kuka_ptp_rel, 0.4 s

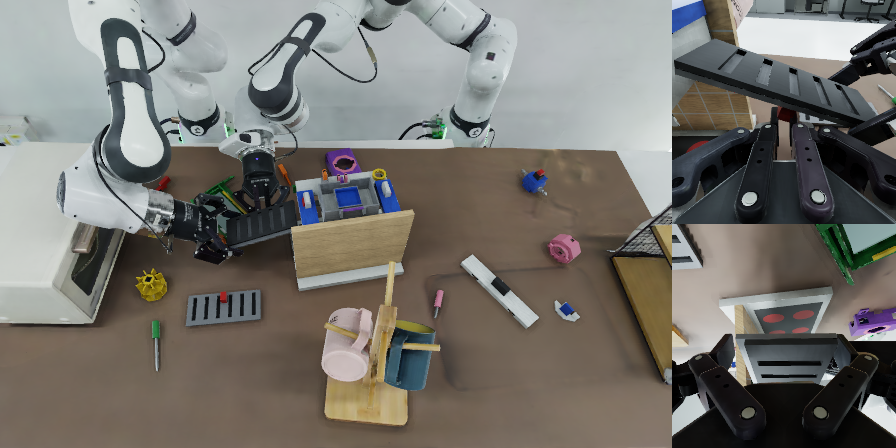R joints -8 12 9 -120 50 110 60, 513 -218 118, -18 74 -64, -98 -14 11, 87. L joints 60 -62 -115 -97 33 142 -110, 487 -167 118, 94 15 -30, 16 -99 1, 12. Camera 1031 -35 884, -58 3 -81, 1 100 2

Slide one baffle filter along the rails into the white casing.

R: PTP_REL {A1 -0.32, A2 0.09, A3 0.30, A4 0.09, A5 -0.08, A6 0.01, A7 0.02}
R: GRIP(88.0)
L: GRIP(0.0)
